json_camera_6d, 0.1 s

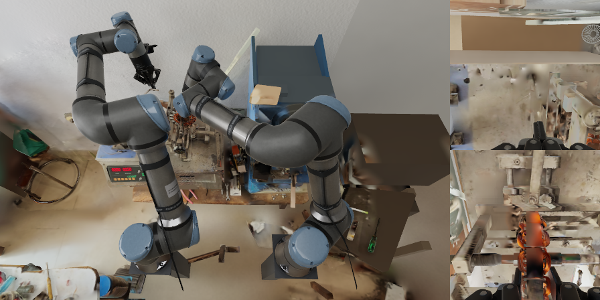R -182 -183 1090, -36 49 80, 2 86 -52, 31. L -335 -293 1142, 19 66 72, 98 -14 -13, 0. Camera 1244, -2 -52 -85
{"right": {"position": [-0.182, -0.183, 1.090], "rotation": [0.934, 0.169, 0.315, 0.019, 0.857, -0.515], "gripper": 0.031}, "left": {"position": [-0.335, -0.293, 1.142], "rotation": [-0.014, -0.735, 0.678, 0.981, -0.139, -0.131], "gripper": 0.000}}

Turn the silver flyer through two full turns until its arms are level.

{"right": {"position": [-0.182, -0.183, 1.090], "rotation": [0.934, 0.170, 0.314, 0.018, 0.857, -0.516], "gripper": 0.000}, "left": {"position": [-0.331, -0.273, 1.092], "rotation": [-0.015, -0.796, 0.604, 0.982, -0.126, -0.142], "gripper": 0.000}}
